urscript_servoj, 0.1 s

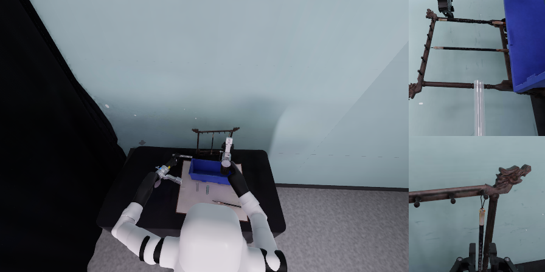R joints 51 5 -42 -63 41 17 -43, 732 -92 277, 98 -10 -17, -10 -99 0, 18. L joints -27 48 33 -73 37 -20 6, 617 262 208, 86 -50 -7, -8 0 -100, 15. Camera -97 33 1262, 66 4 -75, 9 -100 2
servoj([0.8823, 0.0831, -0.7314, -1.1041, 0.7201, 0.2977, -0.7468]) # right
rq_move(191) # right
servoj([-0.4663, 0.8308, 0.5746, -1.2767, 0.6537, -0.3549, 0.0974]) # left
rq_move(201) # left

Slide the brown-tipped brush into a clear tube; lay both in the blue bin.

servoj([0.9155, 0.0641, -0.7351, -1.0256, 0.7200, 0.2667, -0.7160]) # right
rq_move(195) # right
rq_move(255) # left
